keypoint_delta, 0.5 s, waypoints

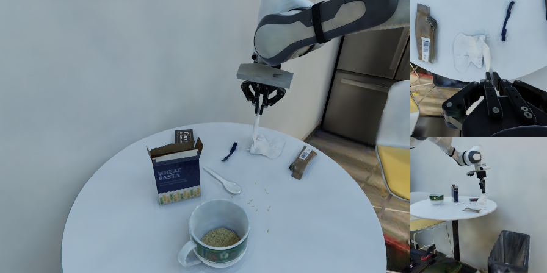R 155 382 717, -4 99 13, -92 -9 38, 8. Camera 508, -2 55 83, 100 3 0

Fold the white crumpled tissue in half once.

R531504484497499500513501496
